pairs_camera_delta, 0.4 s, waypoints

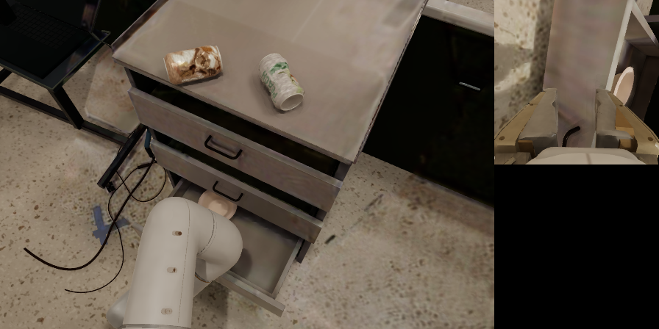R -253 330 1153, 14 -28 95, 13 -94 -30, 39. Camera 1330, 0 -50 -86

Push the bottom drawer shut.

position x=+2 y=+5 z=+8 rotation rx=+0.1 ry=+0.0 rz=-0.1 grip=+1
